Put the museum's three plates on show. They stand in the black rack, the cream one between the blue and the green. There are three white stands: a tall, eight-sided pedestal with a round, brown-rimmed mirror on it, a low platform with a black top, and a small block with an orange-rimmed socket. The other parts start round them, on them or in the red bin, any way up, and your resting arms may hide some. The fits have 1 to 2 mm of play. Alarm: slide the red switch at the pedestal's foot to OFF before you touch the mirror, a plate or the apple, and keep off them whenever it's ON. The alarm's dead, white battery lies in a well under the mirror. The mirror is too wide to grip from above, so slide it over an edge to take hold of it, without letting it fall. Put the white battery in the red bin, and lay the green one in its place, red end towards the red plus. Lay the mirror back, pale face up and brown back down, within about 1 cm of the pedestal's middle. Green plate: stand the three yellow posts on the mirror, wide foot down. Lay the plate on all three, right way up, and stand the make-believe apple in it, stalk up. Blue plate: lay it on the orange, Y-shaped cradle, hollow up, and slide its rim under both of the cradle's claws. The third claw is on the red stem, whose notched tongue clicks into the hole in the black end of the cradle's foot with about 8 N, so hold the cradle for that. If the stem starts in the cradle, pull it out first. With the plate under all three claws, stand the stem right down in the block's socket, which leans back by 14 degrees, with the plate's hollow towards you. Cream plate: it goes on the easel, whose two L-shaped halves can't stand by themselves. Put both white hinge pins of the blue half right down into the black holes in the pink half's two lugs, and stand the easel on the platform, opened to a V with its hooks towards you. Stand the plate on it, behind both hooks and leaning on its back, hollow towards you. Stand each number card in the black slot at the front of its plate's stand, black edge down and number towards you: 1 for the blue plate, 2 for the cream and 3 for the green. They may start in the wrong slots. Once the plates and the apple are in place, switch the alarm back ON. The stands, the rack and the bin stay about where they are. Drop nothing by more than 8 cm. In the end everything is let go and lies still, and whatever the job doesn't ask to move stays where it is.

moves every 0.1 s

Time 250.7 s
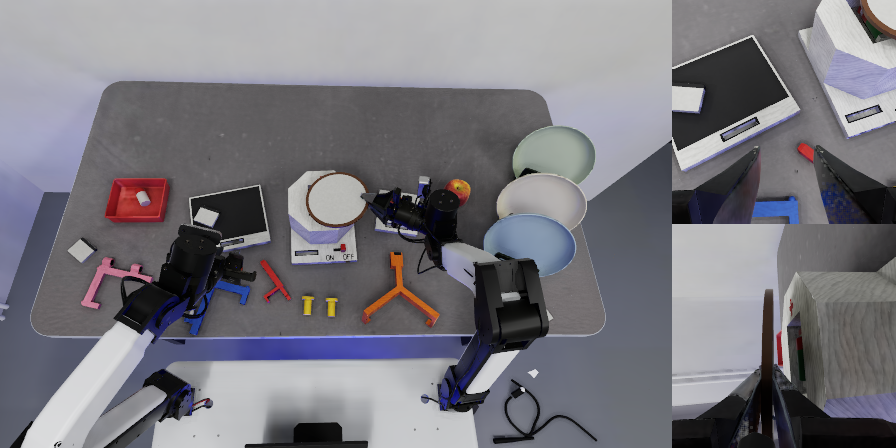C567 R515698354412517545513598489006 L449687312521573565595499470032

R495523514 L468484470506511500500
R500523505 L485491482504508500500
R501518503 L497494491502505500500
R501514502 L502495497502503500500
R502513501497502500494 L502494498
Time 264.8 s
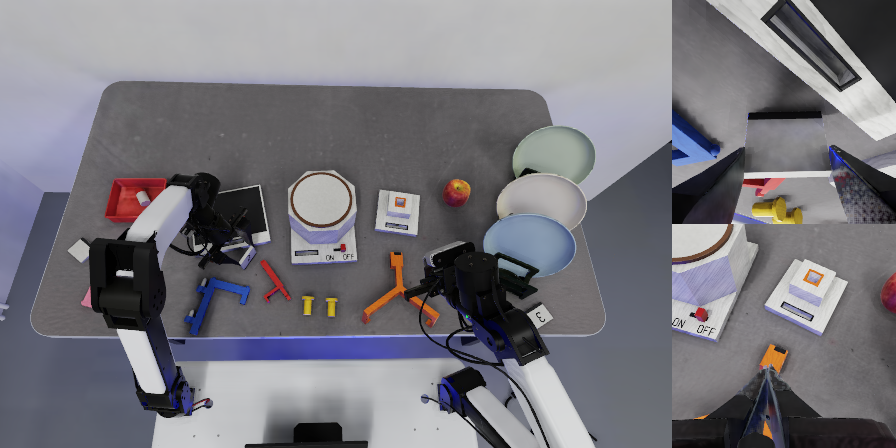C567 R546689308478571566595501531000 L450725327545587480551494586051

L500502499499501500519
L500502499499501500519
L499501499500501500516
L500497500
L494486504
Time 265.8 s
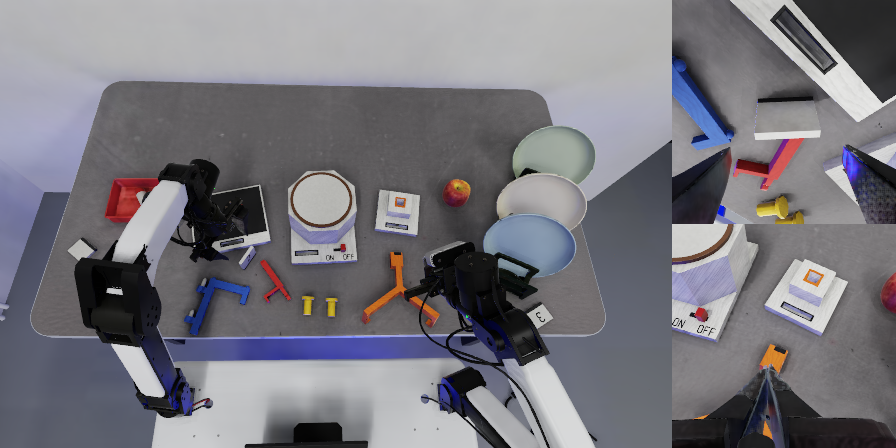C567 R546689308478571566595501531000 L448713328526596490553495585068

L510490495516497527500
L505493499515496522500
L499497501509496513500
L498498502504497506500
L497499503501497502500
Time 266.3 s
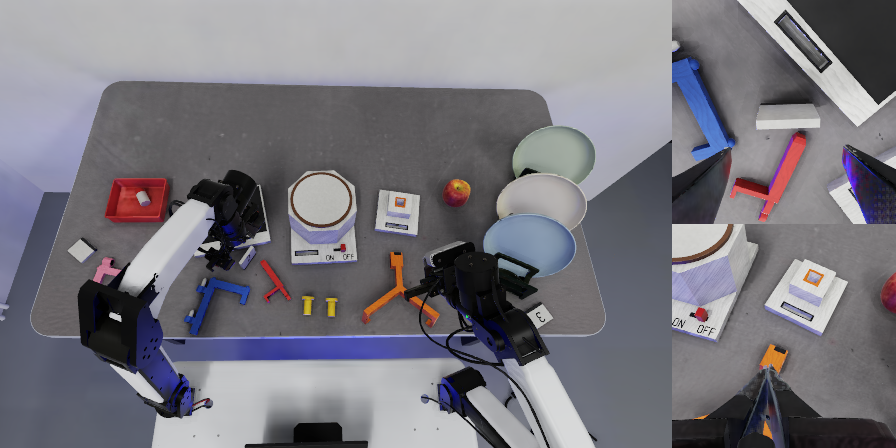C567 R546689308478571566595501531000 L452710326501600504553496585068

L499499502
L499499502
hold
hold
hold
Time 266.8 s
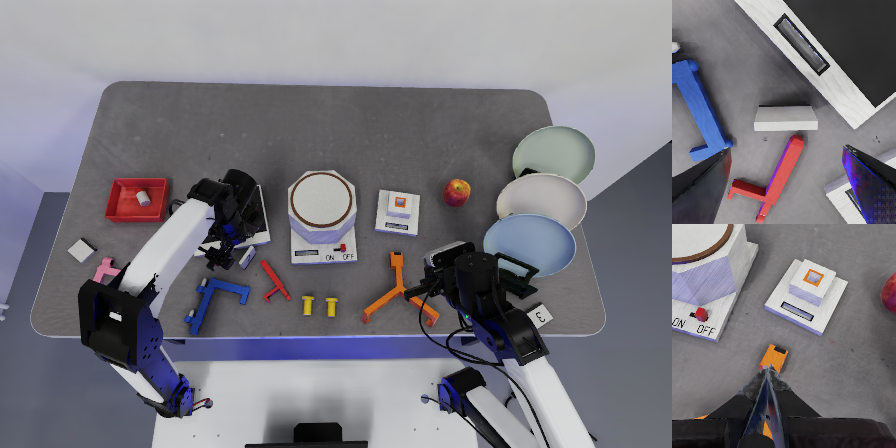C567 R546689308478571566595501531000 L451710326501600504552496585068

L500512500
L501524501
L501531502
L501531504501500501500
L501527504
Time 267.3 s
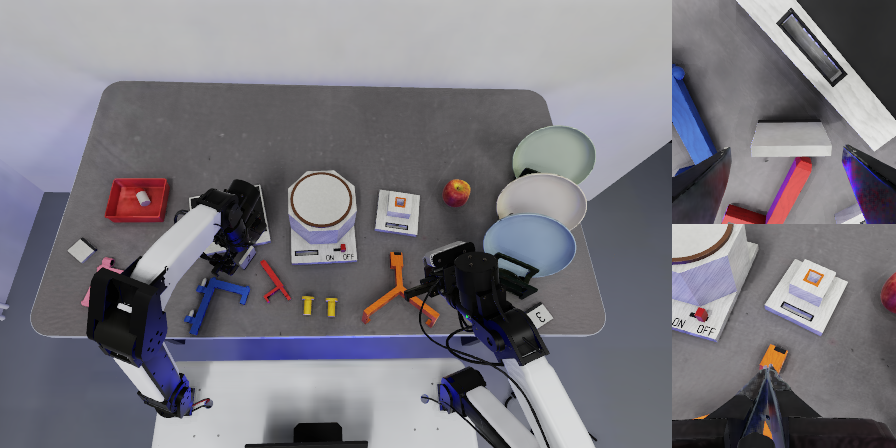C567 R546689308478571566595501531000 L451721326499600503551498586068

L501525503
L501514502
L501506502
L501501501
hold
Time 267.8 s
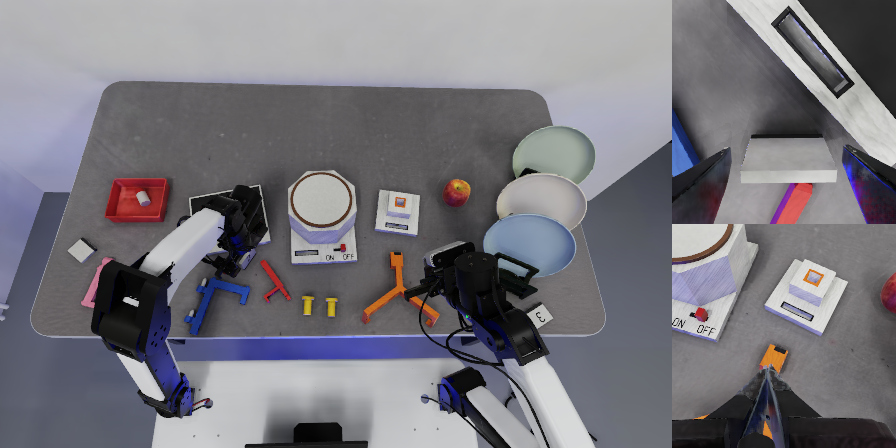C567 R546689308478571566595501531000 L451726327499600503551498586068

L501501500501500500460
L501500500501500500460
L500500500500500499460
L500500500500500499460
L501490500500501499460
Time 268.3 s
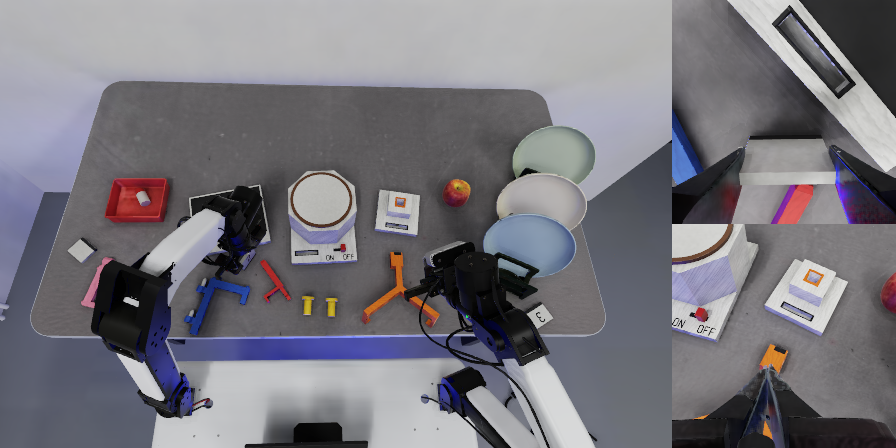C567 R546689308478571566595501531000 L451726327499600504551497586051

L502481500500501499460
L501475499
L500476498
L500486497
L500494497
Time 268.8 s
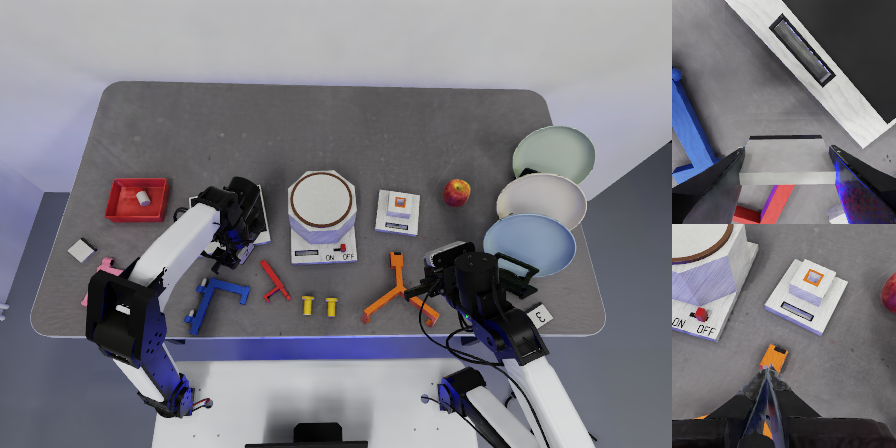C567 R546689308478571566595501531000 L451718327499600505551496586051

L500499498
hold
hold
hold
hold
hold
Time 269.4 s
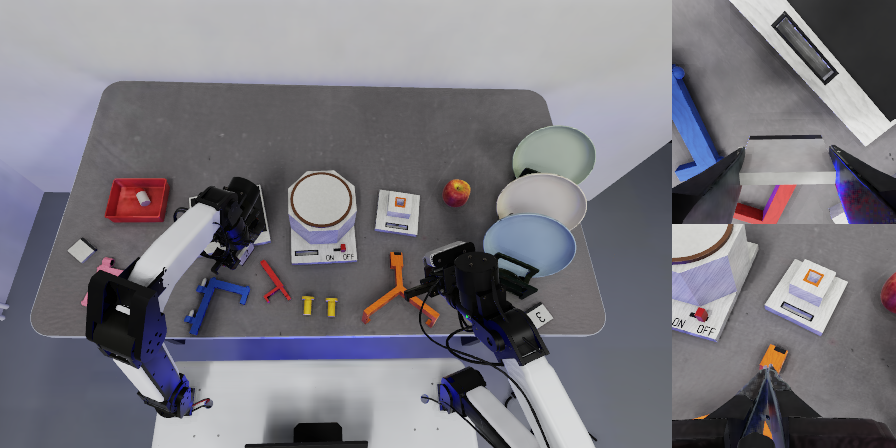C567 R546689308478571566595501531000 L451718327500600504552497586051

hold
L495500505500510500490
L491501510500519500490
L485504515500530500490
L483506517499537501490
L482505519499540501490
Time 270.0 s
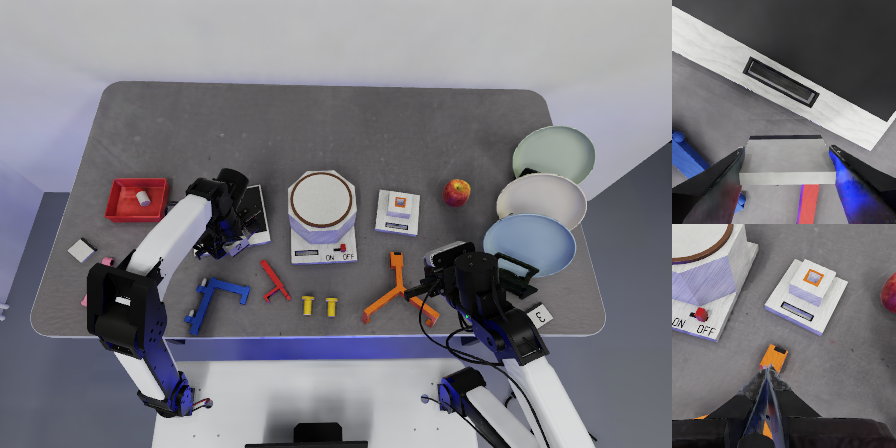C567 R546689308478571566595501531000 L446718332501600504579497561051

L482505519499541500490
L485504515499535500490
L488504512500529500490
L495503507500518500490
L498502503500508500490
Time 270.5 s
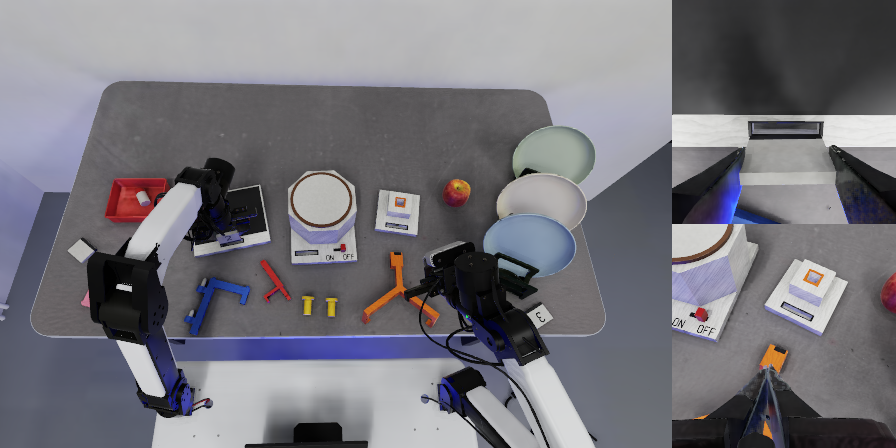C567 R546689308478571566595501531000 L440719337502600502598497522051

L500502501
hold
hold
hold
hold
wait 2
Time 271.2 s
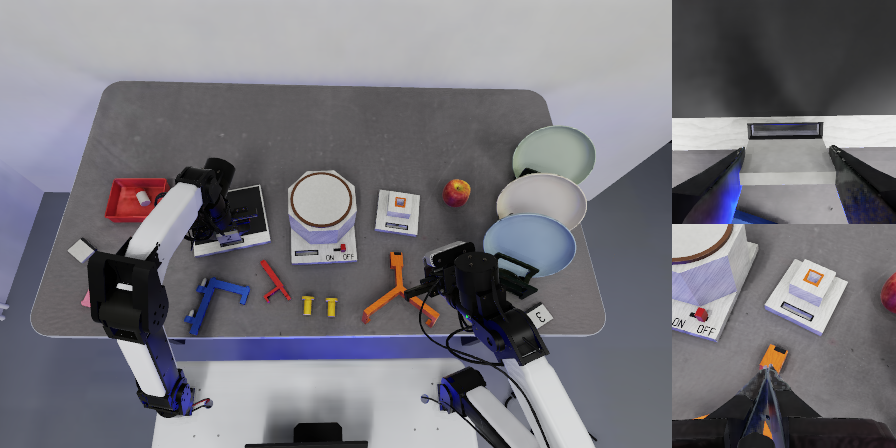C567 R546689308478571566595501531000 L440720337502600502598497521051

hold
L500503501
L500505501
L500508501
L500510501
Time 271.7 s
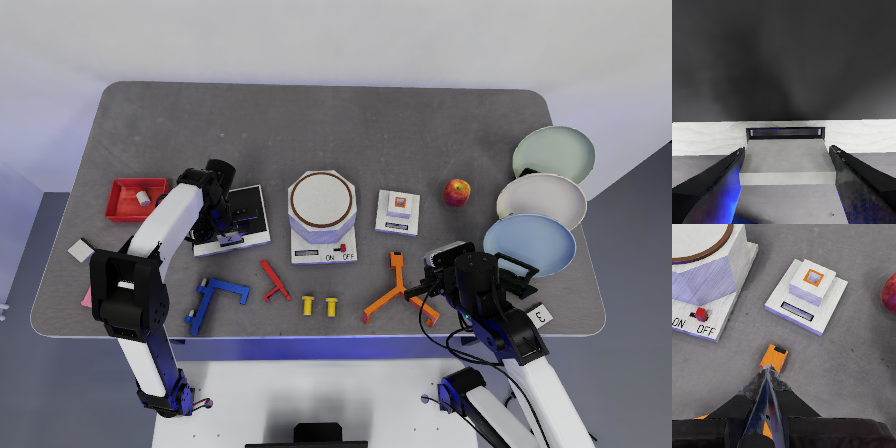C567 R546689308478571566595501531000 L440722337502600502598497521051

L500511501
L500511501
L500507501
L500503501
L500500500
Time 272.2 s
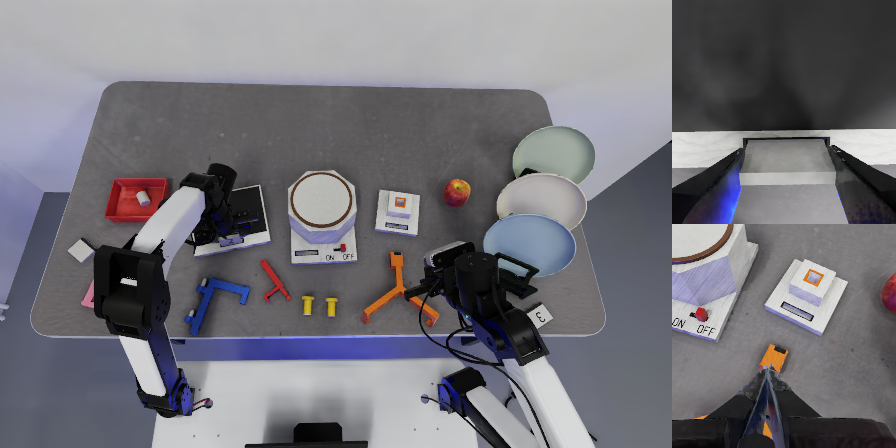C567 R546689308478571566595501531000 L440726338503600502598497521051

hold
L500500500500500500519
L500500500500500500519
L500500500500500500516
hold
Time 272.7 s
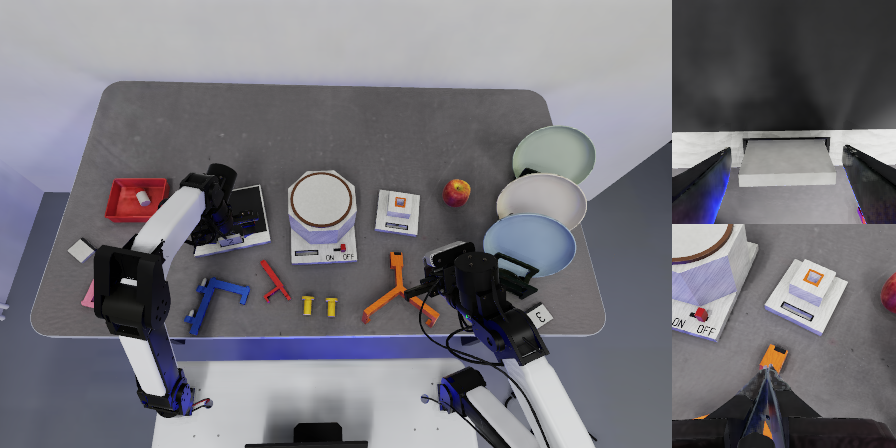C567 R546689308478571566595501531000 L440726338503600502598497521068

L500485500
L500471500
L485466497499491497500
L470469494498481494500
L451483491497469491500
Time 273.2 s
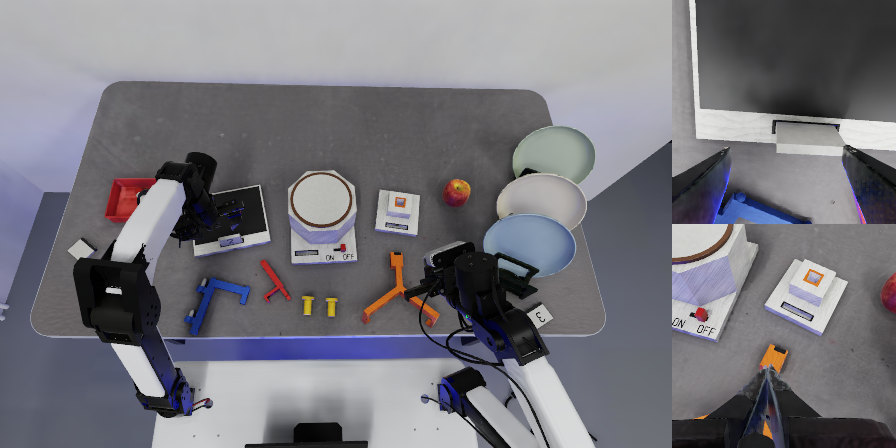C567 R546689308478571566595501531000 L432715337507600502593492536068

L444495491497463489500
L440501491497459488500
L440502493497459488500
L441500493498459488500
L441501493497459488500
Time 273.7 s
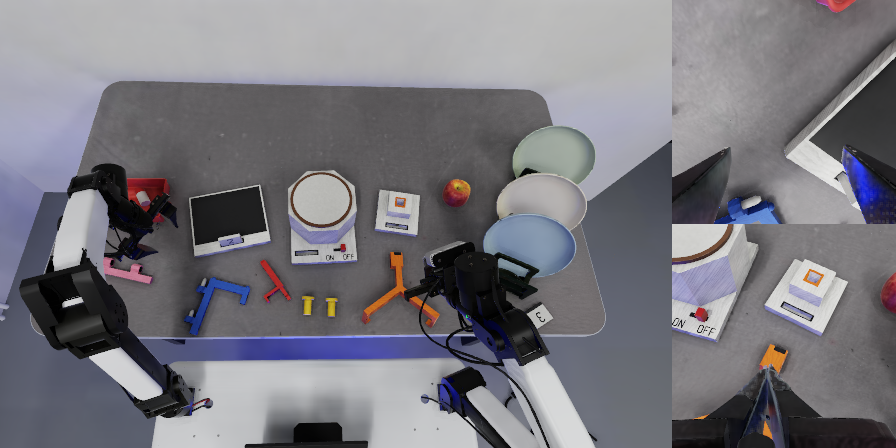C567 R546689308478571566595501531000 L402714333523597509550481585068

L441503493497459487500
L441502493497459487500
L441501493497459487500
L440501493497459487500
L441502493496459487500
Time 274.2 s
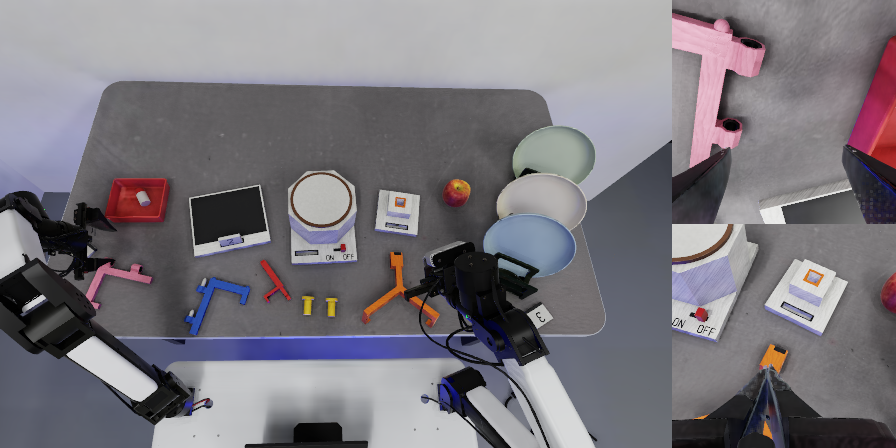C567 R546689308478571566595501531000 L371716328530592524483480596068

L441501493496458486500
L441501493496458486500
L441501493497458486500
L452502494497465488500
L463502495497472489500
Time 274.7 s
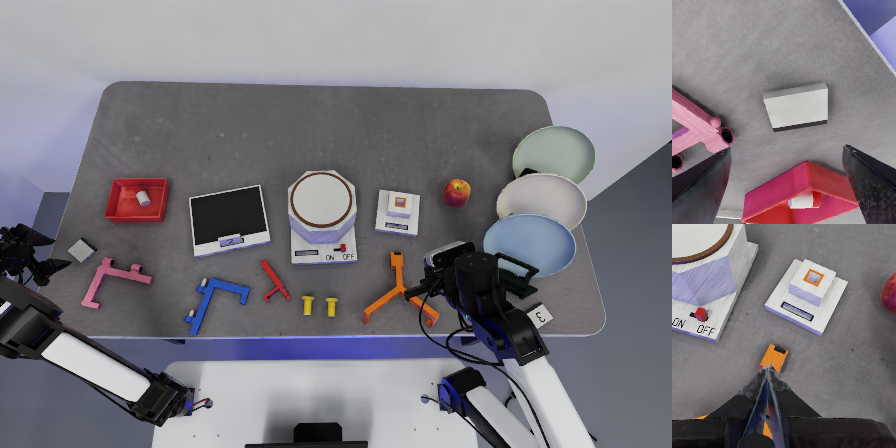C567 R546689308478571566595501531000 L343717324526588540428490568068

L482501498498484493500
L497501499498493496500
L502500500499498498500
L502500500
L502501500
L502501500
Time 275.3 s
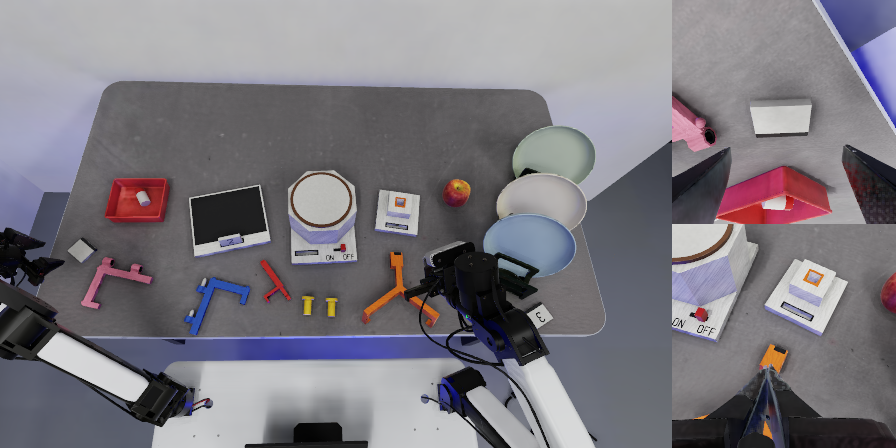C567 R546689308478571566595501531000 L340717324525587542421494561068

hold
hold
hold
hold
L504512504
L508523508500500498500
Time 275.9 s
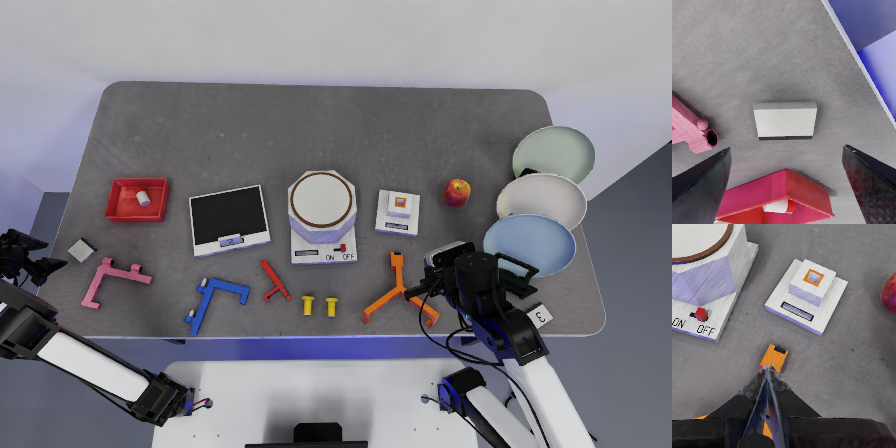C567 R546689308478571566595501531000 L341720324527587541421496561068

L509527511
L508526514
L506523513
L505522512
L502513507
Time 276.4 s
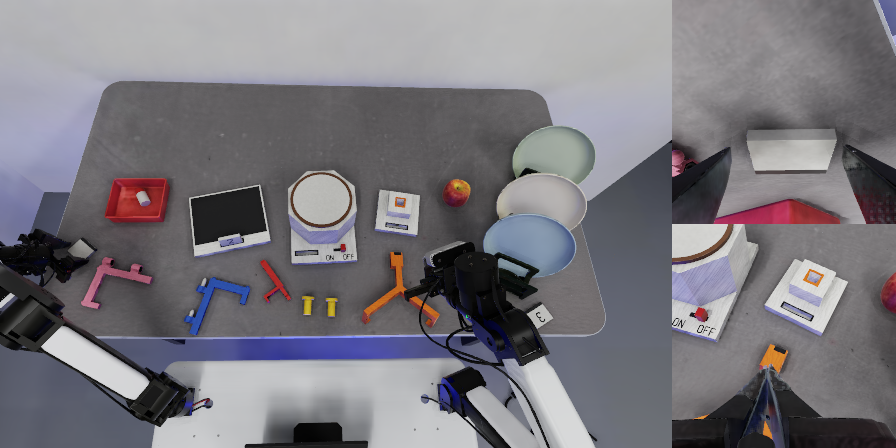C567 R546689308478571566595501531000 L345731329528587541421496561068

L500505504
L498501501
hold
hold
hold
L499501499501499500460
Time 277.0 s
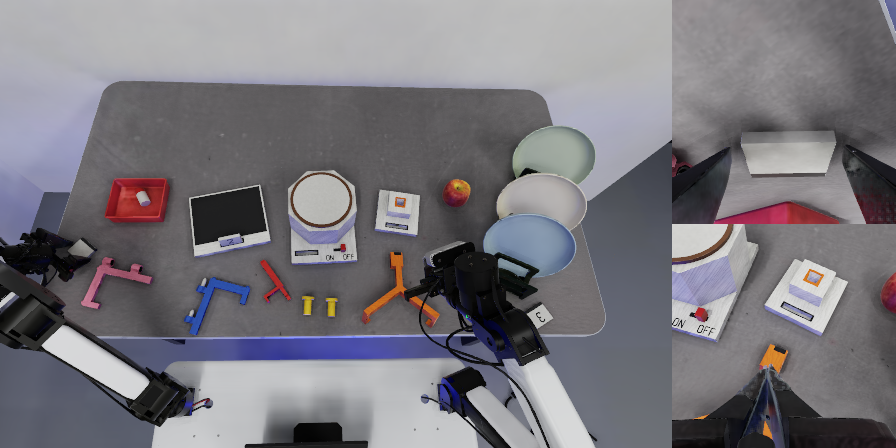C567 R546689308478571566595501531000 L345732330528586542421496561062

L499500499501499500460
L499500499500500500460
L499500499499500501460
L499491499499500501460
L500482499499500500460
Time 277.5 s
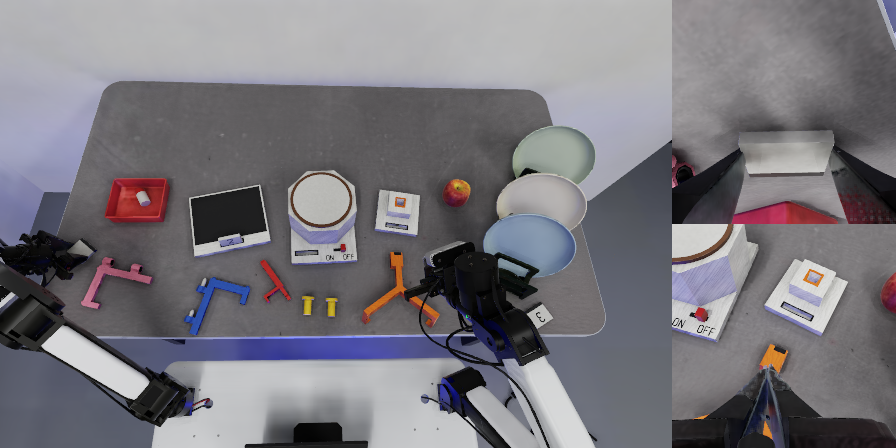C567 R546689308478571566595501531000 L345731330527587542421496561051

L501475500
L502472501
L502481501
L502490500
L502496500
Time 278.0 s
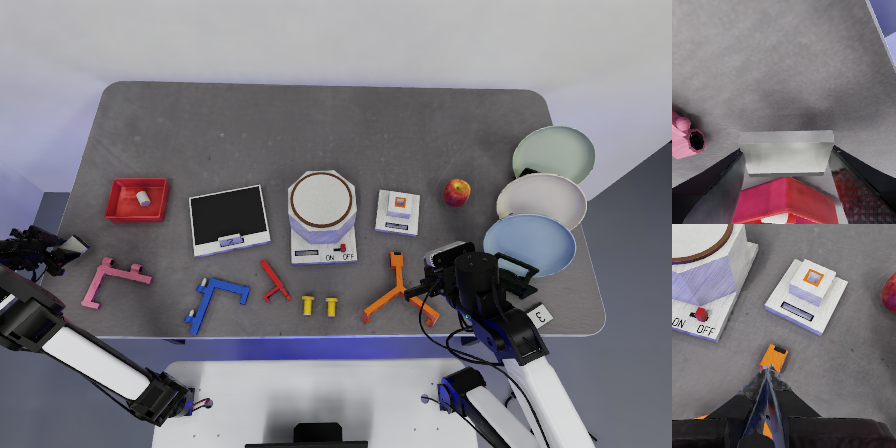C567 R546689308478571566595501531000 L345724329527587541420497561051

L501496501
L501496502
L501495502
L501496502
L501497501
L500498501
hold
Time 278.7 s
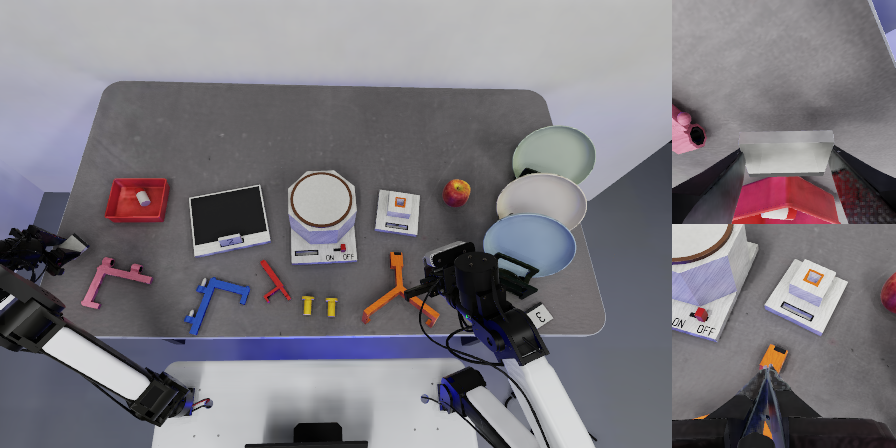C567 R546689308478571566595501531000 L345723330528587542420496561051

hold
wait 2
L517496498504509503490
L534491497508518506490
L553485497513529510490
L563482499517536512490
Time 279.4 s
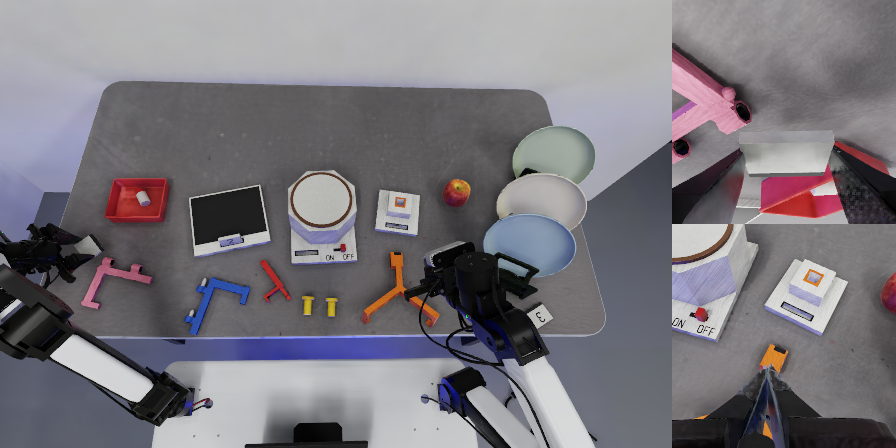C567 R546689308478571566595501531000 L360719328532584543438484577051

L568481497518539513490
L567481497518540513490
L566483495519540514490
L568485495520540514490
L567487494522540513490
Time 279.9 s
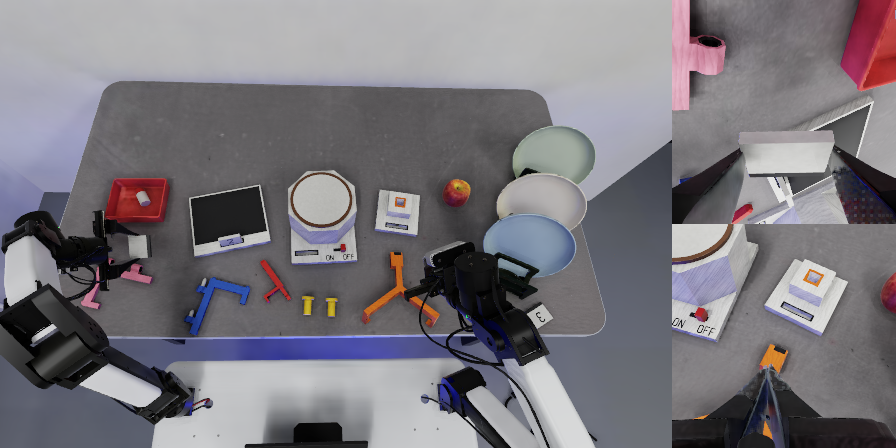C567 R546689308478571566595501531000 L394711326543580542499454589051

L566489494523540513490
L564493492524539513490
L563495492525539513490
L562498492526538512490
L561500492527538511490
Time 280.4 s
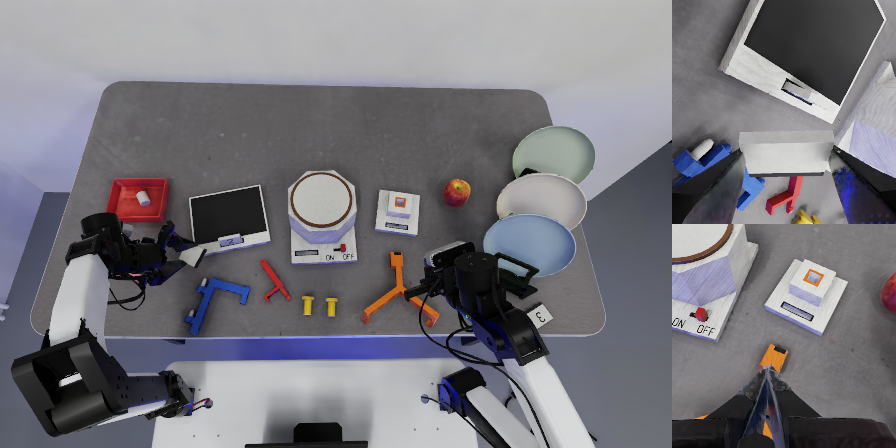C567 R546689308478571566595501531000 L425709321553575539556434550051

L560501491528537510490
L560501491529537510490
L562502492530536509490
L562502493531535509490
L564502493532534507490
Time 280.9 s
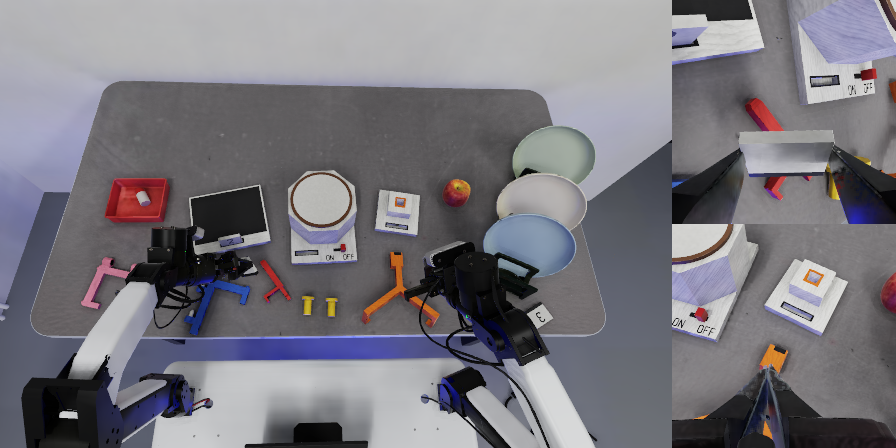C567 R546689308478571566595501531000 L455712314565569533576437482051

L566501494533534505490
L568502495534533503490
L570502495534533502490
L572501495535532500490
L572500495535531498490
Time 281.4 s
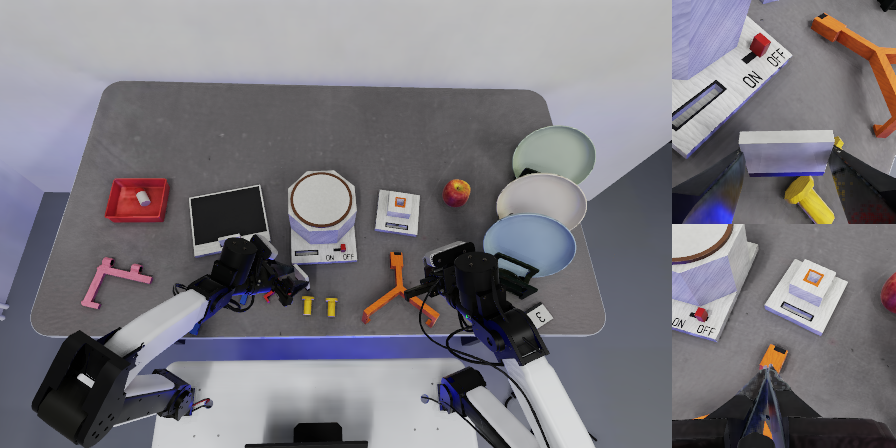C567 R546689308478571566595501531000 L487716309577560524551465422051

L572499496534530496490
L572499495533530495490
L556508497527523496490
L539518498520517497490
L519521501511508498490
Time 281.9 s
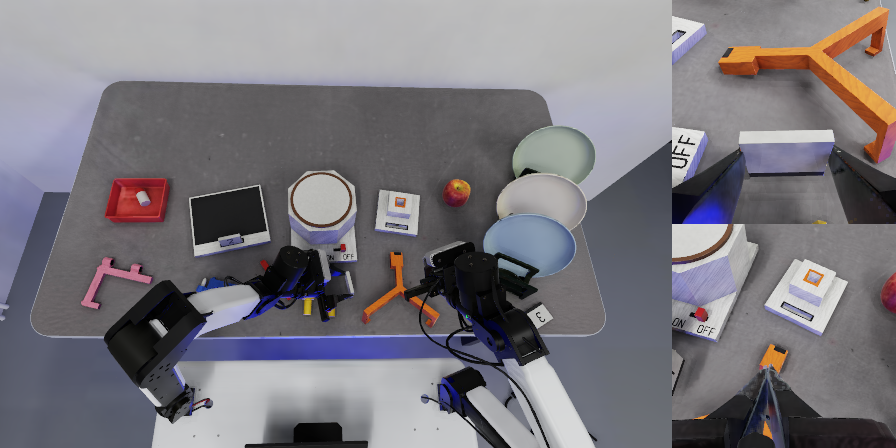C567 R546689308478571566595501531000 L512724307585552513517498401051

L509519501506504497490
L505508502504501497490
L503501500502501498490
L502498500
L501498500
L502498500
L502498500
L501498500
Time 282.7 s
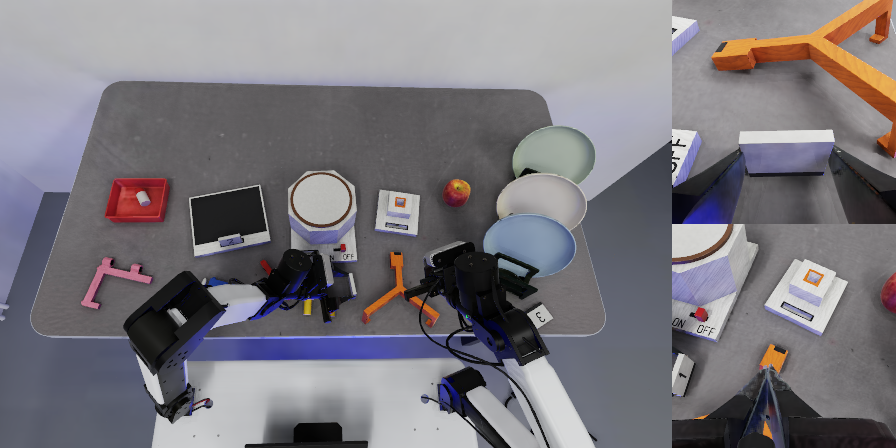C567 R546689308478571566595501531000 L513728308585550513515501401051

hold
hold
hold
hold
hold
R490508500496490495540 L500501499500500500518
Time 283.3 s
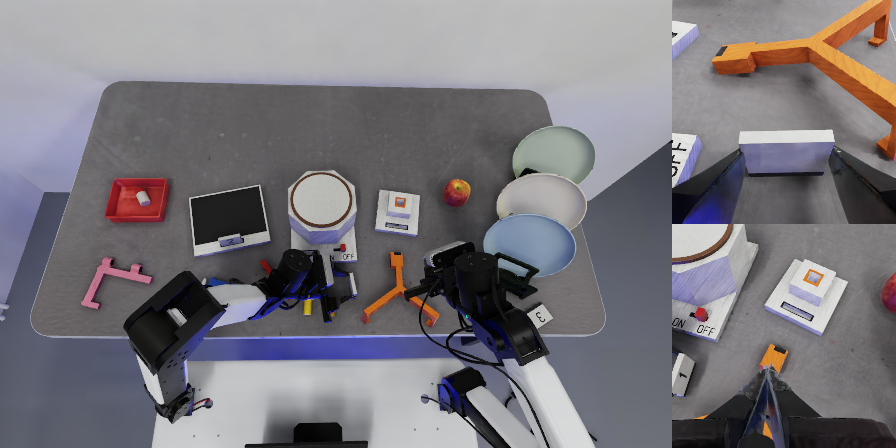C567 R546690308478572566595500532005 L513727308586549513514502401052

R481515500493480489540 L500501499500500500518
R472522499490469483540 L500500500500500500516
R468523498489464481540
R466525498488461479527 L486493498
R466526497488460479513 L473486496
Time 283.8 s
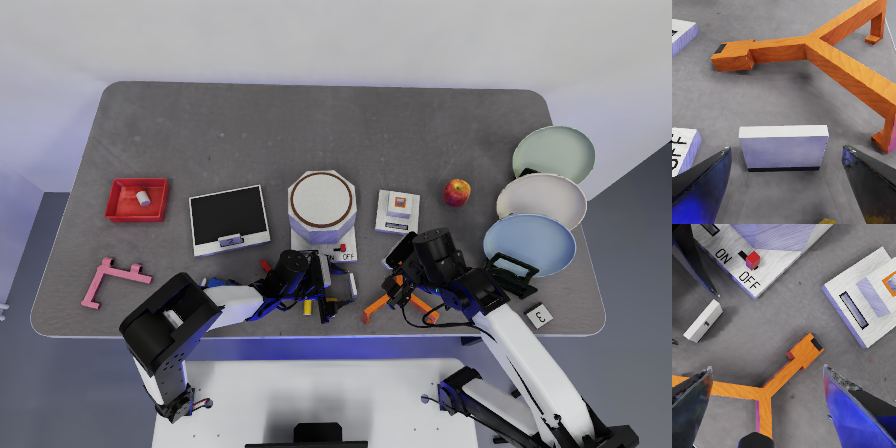C567 R536701307476589540566485574068 L510726307586549513514502401068

R467526497488460480500 L458475497499493501500
R468526497488460480500 L450470497498488503500
R468525497488461480500 L442467500496478505500
R469526496488461479500 L437468503494471507500
R475522496489466481500 L434468504492468508500
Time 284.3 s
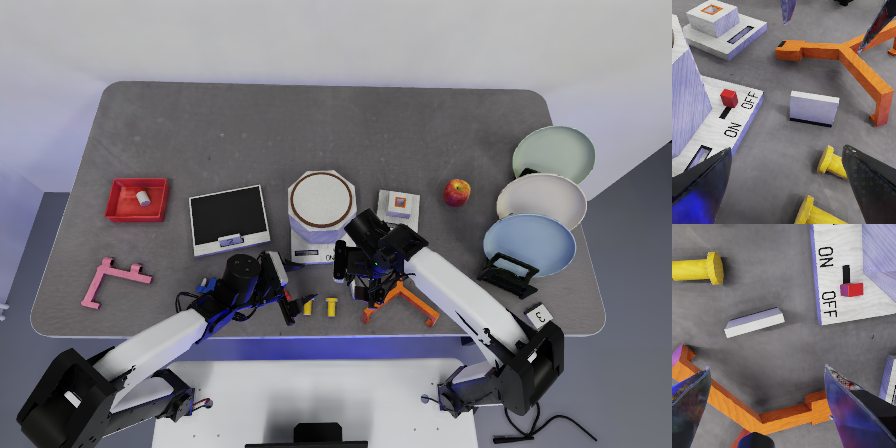C567 R523712307491599511506489599069 L486709306577553535541501409068

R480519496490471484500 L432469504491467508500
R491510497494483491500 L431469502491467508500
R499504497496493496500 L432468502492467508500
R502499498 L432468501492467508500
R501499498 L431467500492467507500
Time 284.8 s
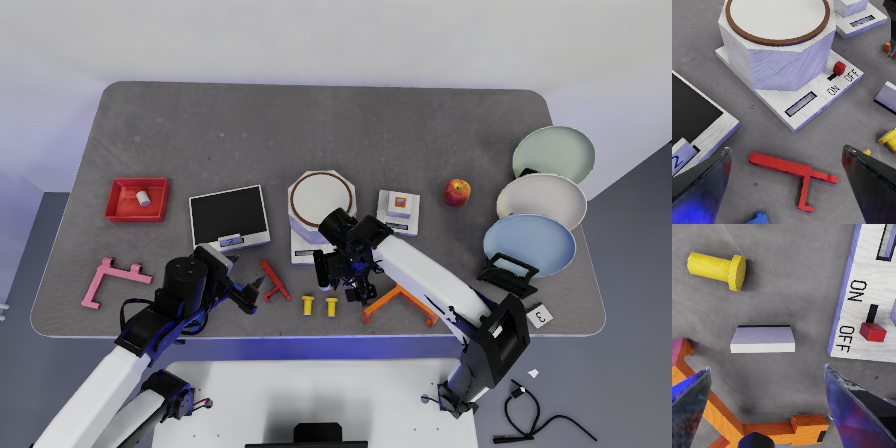C567 R520714308500600505486495599069 L457691307546564561581499441068

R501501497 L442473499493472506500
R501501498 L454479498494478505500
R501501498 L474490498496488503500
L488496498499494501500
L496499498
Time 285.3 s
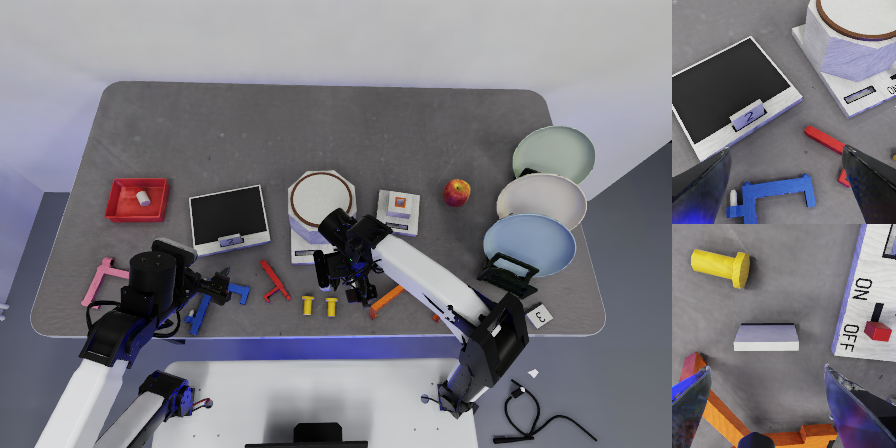C567 R521715307501600504485496599069 L443684306528570566592500461068

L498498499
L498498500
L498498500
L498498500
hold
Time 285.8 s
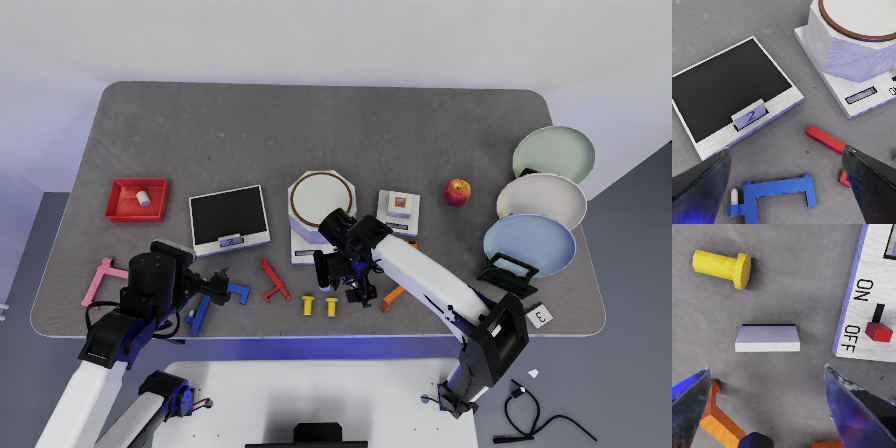C567 R520715307501600504485497599069 L443684306527570566593500462068

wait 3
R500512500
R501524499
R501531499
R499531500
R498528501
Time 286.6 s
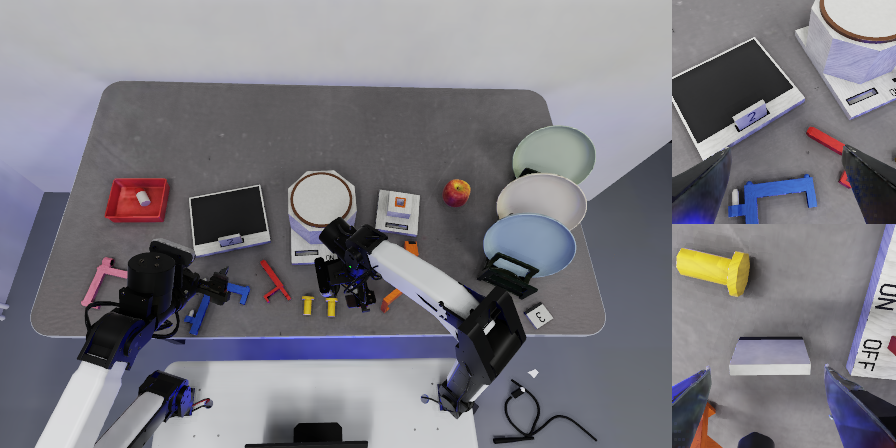C567 R521725306501600503485497599069 L443683306527570566593500462068

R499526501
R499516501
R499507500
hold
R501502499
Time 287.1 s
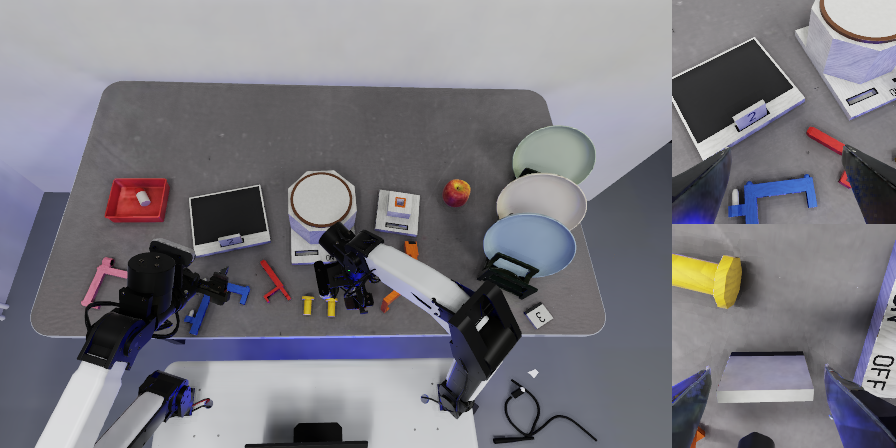C567 R520730307501600504486496599069 L443683306527570566593500462068

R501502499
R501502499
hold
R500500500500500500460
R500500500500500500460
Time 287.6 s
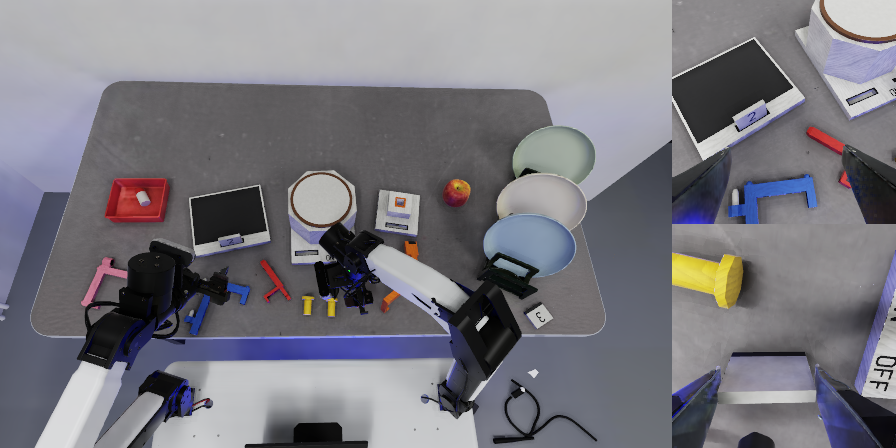C567 R521730307501600504486497599054 L443683306527570566593500462068

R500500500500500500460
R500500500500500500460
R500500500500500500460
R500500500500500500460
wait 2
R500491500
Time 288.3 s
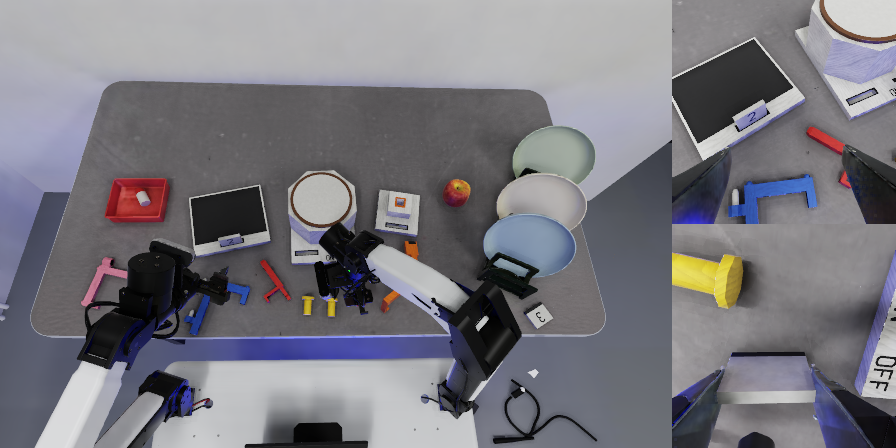C567 R521730307501600503486497599052 L443683306527570566593500462068

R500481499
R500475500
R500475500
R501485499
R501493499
